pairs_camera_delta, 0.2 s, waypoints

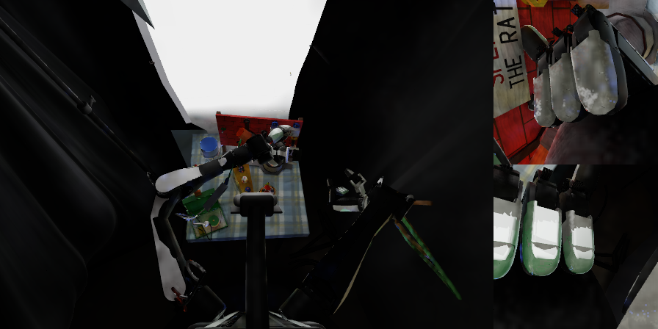R 358 50 1023, 7 -65 76, 71 -50 -49, 59, tips 47 121 71, 59 41 84, 27 85 -5, 45 78 -12, 57 81 -32. L 152 -121 999, 28 -85 44, 1 46 89, 39, tips 36 -106 74, 40 -43 81, 18 -76 6, 34 -76 -8, 48 -75 -21. Camera 1076, -1 -47 -88

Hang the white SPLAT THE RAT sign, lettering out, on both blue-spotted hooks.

R: position x=+0 y=+0 z=+0 grip=+3 thumb thumb_x=+0 thumb_y=+0 thumb_z=+0 index index_x=+0 index_y=+1 index_z=+0 | L: position x=+0 y=-1 z=+8 rotation rx=-0.7 ry=-0.2 rz=+0.0 grip=-39 thumb thumb_x=+0 thumb_y=+0 thumb_z=+0 index index_x=+0 index_y=+0 index_z=+0
